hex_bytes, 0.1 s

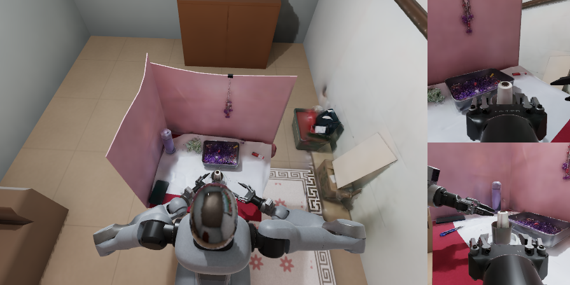R 136 1279 521, -76 18 62, 63 0 78, 67. L -3 1267 588, 61 28 74, 77 -1 -64, 55. Camera 1381, 0 83 55, 100 0 0

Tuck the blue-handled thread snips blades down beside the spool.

80080080080080080054678E7AA7858777587AD8C4
